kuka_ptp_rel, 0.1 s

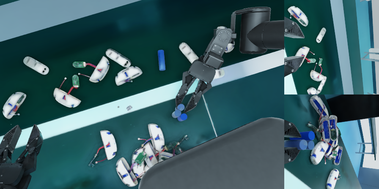R joints 119 -138 -63 -67 -39 -50 64, 212 -96 42, -64 64 -43, 71 71 -1, 22. L joints 100 44 54 -150 56 6 4, 264 329 199, 77 -23 -59, -27 -96 3, 42. Camera 164 52 837, 15 -5 -99, -31 -95 0

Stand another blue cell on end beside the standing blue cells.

R: PTP_REL {A1 0.09, A2 -0.23, A3 -0.03, A4 0.21, A5 0.05, A6 -0.03, A7 -0.04}
R: GRIP(35.5)
L: GRIP(42.9)
